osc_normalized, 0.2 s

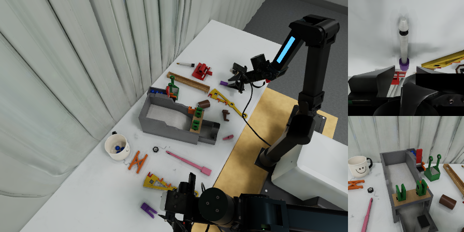R 357 -327 29, 72 20 -66, -26 97 1, 41. L 262 378 281, 78 36 -51, -42 91 0, 43. Camera 192 420 874, 30 -42 -86, -83 -56 -1

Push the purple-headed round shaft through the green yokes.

[0.025, 0.009, -0.031, 0.000, 0.000, 0.000, 0.05, 0.000, 0.000, 0.000, -0.002, -0.001, 0.000, -0.05]
